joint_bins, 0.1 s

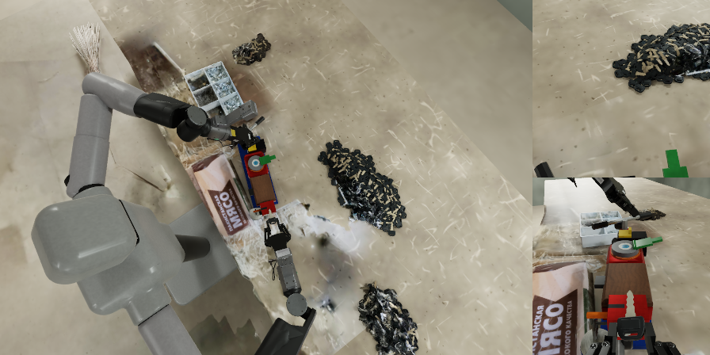R joints 116 87 -133 -107 76 -8 47, 399 -167 152, 31 92 -25, 94 -33 -2, 26. L joints -100 53 90 -112 -133 38 48, 516 108 176, 63 -30 -72, -38 -92 5, 0. Camera 336 -203 1046, 15 20 -97, 83 -56 1

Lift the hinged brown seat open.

128 128 128 128 128 128 128 0 133 142 125 118 144 128 103 0
